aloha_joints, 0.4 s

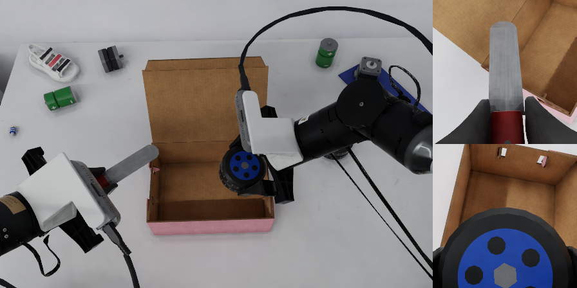R joints 25 94 -64 48 55 -103, 271 -28 157, 2 66 -75, 98 14 15, 70. L joints -15 47 -37 -27 39 56, 223 175 212, 62 -44 -65, -74 -60 -31, 21. Camera 5 1 706, 49 2 -87, 1 -100 -2
[-0.266, 0.824, -0.650, -0.474, 0.688, 0.985, 0.24, 0.434, 1.641, -1.119, 0.845, 0.960, -1.798, 0.79]

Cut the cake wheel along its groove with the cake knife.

[-0.225, 0.850, -0.687, -0.652, 0.900, 1.225, 0.00, 0.468, 1.682, -1.189, 0.905, 0.972, -1.853, 0.32]
